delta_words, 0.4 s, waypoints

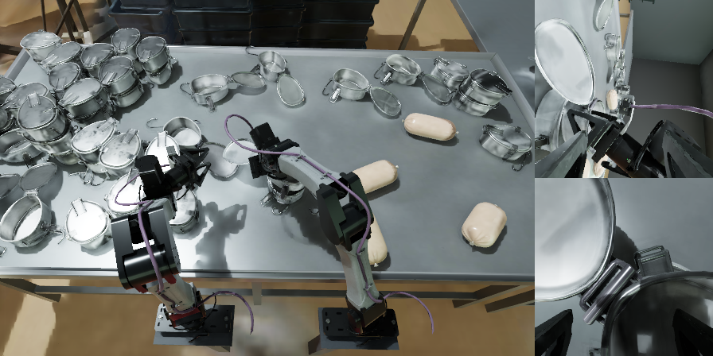R 15 853 590, -9 88 47, 97 -4 25, 71. L -170 746 542, 65 15 74, 3 -99 17, 53. Camera 969, 1 84 54, 100 -2 0

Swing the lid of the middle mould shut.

R right 22 up 73 near 45 tipnear 3 cw 2 tipright 1 close 4 L right 0 open 1
